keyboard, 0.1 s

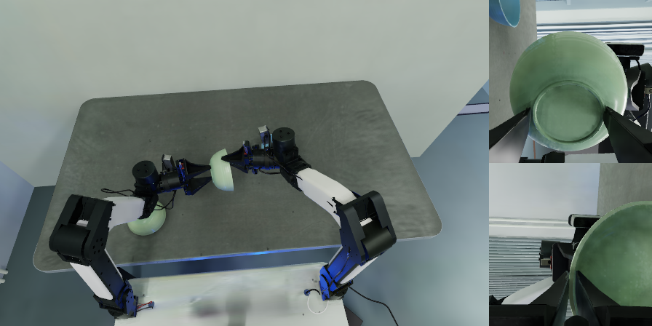R -62 699 467, -98 16 11, 17 99 3, 4. L -118 761 455, 97 2 25, 2 -100 1, 62. Camera 948, -1 84 54, 100 1 0

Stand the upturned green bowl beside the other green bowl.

R> a2 r1 s3 q1 z30 L> d1 x15
